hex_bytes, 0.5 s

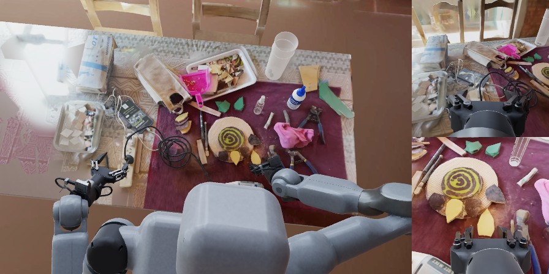R 238 1368 341, -18 87 46, 93 0 37, 57. L -306 1187 309, 27 58 77, 95 -2 -32, 89. Camera 1380, 2 95 31, 100 -2 0

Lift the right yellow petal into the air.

8297F27FE8008008005DF800800800800800800000
